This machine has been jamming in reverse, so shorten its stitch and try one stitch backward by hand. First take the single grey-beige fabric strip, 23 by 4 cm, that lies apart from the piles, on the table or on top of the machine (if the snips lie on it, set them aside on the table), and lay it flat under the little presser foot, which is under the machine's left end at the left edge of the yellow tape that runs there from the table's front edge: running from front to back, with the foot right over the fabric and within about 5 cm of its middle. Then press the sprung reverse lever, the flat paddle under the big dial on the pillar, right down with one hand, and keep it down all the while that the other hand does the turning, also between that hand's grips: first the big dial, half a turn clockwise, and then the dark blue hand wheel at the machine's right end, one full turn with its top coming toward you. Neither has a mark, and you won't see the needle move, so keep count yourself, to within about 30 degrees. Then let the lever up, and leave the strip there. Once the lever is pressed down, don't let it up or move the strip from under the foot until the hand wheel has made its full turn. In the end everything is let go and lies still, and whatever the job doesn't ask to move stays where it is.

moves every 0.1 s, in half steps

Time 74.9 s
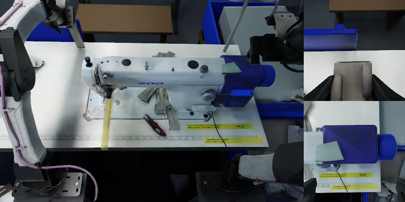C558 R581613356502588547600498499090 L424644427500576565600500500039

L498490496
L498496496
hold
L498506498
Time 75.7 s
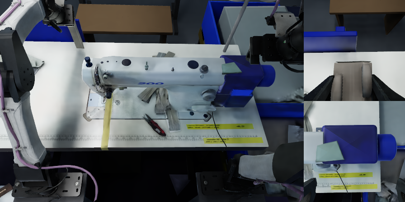C558 R581613356502588547600498499090 L424642427500575566600500500039

L498506498
L500506498
L500506498
L498506498
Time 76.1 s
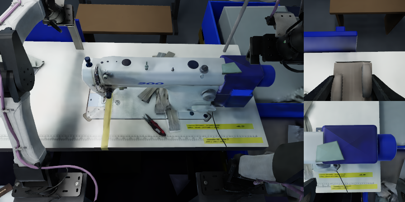C558 R581613356502588547600498499090 L424642427500575566600500500039

L500506498
L500506498
L500506498
L500504498
L500504498
L500504500
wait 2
L500504496502500500500
L501502492
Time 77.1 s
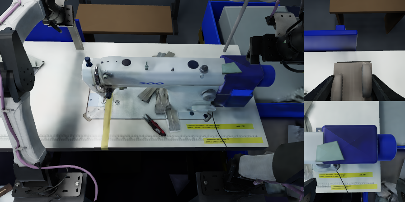C558 R581613356502588547600498499090 L424644427500576565600500500039

L500510470
L499506452506500500500
L500502436508500501500
L500494438512500501500
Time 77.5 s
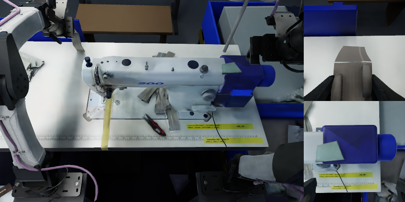C558 R581613356502588547600498499090 L424649416500578562600500500039

L500492446514500501500
L499498448514500501500
L499508448512500501500
L499516448512500499500
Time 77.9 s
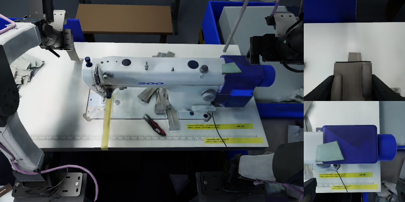C558 R581613356502588547600498499090 L424652404500577563600500501039

L499520450512500499500
L499522452512500499500
L501522452512500501500
L501522452512500501500
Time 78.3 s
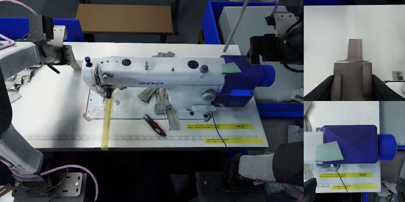C558 R581613356502588547600498499090 L424658393500577563600500501039

L499522452512500501500
L499522454510500499500
L499526454510500499500
L499528452510500499500
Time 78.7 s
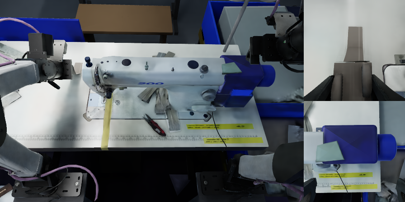C558 R581613356502588547600498499090 L424665382499577564600500501039

L501532450510502501500
L501530450510502501500
L501528452510502499500
L501528452510502499500
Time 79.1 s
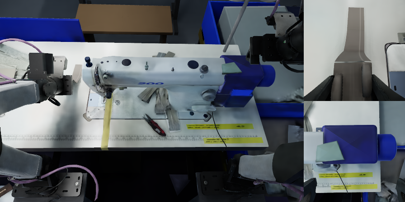C558 R581613356502588547600498499090 L425672371499577564600500501039

L501530454510502499500
L499532452510500501500
L499532454510500501500
L499532456510500501500
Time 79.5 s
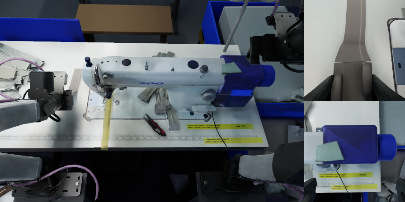C558 R581613356502588547600498499090 L425679361499577564600500501039

L500530462510502499500
L500526468510502499500
L499514482510502499500
L499508490510502501500
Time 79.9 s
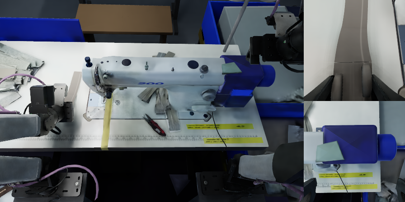C558 R581613356502588547600498499090 L425684354499576565600500501039

L501506492510502501500
L501510488508502501500
L501512486
L501508492
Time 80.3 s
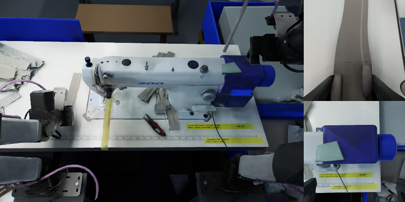C558 R581613356502588547600498499090 L425686352499575566600500501039

L500508494504502500500
L501510492
L501514488498502500500
L501518484
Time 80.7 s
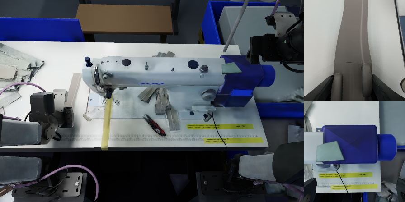C558 R581613356502588547600498499090 L425687351499574567600500501039

L501514488
L501514488
L501510492
L501510492
L500510494
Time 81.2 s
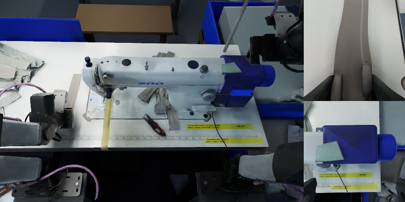C558 R581613356502588547600498499090 L425687350499575567600500501039

L501510492
L500508494
L500504498
hold
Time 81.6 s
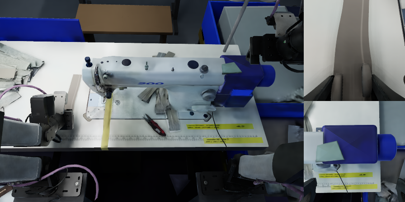C558 R581613356502588547600498499090 L424688350499575566600501501039

hold
hold
hold
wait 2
L503502492498490500500
